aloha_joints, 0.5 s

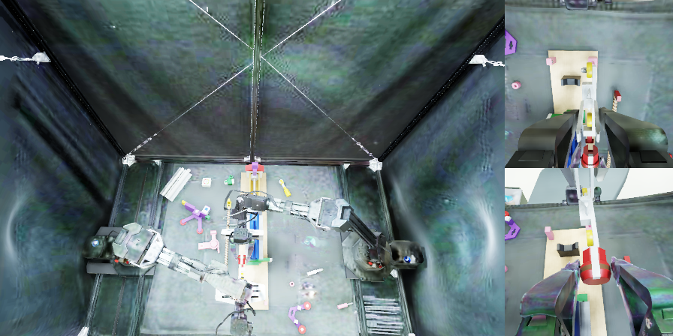R joints -16 37 -22 56 93 -112, -38 35 158, -86 0 -51, 1 100 -2, 30. L joints -21 22 -22 1 89 67, -151 31 186, 2 -2 -100, -3 100 -2, 21. Camera -208 17 1216, 45 -1 -89, 2 -100 2
[-0.363, 0.376, -0.382, 0.019, 1.545, 1.167, 0.35, -0.283, 0.648, -0.384, 0.986, 1.624, -1.956, 0.49]

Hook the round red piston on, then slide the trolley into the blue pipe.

[-0.363, 0.376, -0.382, 0.019, 1.545, 1.167, 0.00, -0.278, 0.657, -0.415, 1.005, 1.640, -1.964, 0.00]
